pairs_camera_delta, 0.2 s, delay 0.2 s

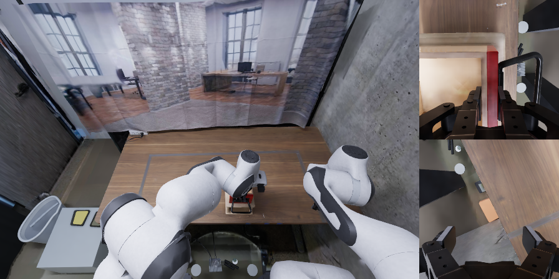R 458 259 831, 4 68 73, 45 -67 60, 73. L 159 277 950, 3 66 75, -3 75 -66, 15. Camera 1089, -3 -66 -75

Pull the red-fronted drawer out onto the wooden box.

R: position x=-3 y=-2 z=-7 rotation rx=+1.5 ry=-1.1 rz=-0.4 | L: rotation rx=-0.1 ry=+0.0 rz=-0.1 grip=-15
